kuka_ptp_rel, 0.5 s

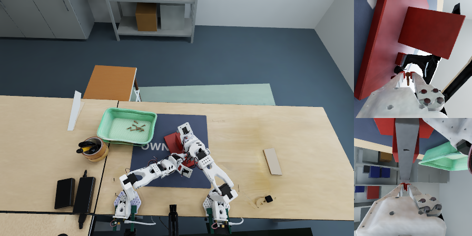R joints -37 -20 19 25 90, 247 -27 149, 76 46 -46, -52 85 -2, 0. L joints 51 7 35 -17 17, 191 -55 58, 54 -72 -44, 45 -21 87, 8. Camera -103 -3 871, 52 -1 -85, 2 -100 2

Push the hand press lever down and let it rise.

R: PTP_REL {A1 -0.06, A2 0.15, A3 -1.22, A4 -0.07, A5 -0.02}
L: GRIP(0.0)
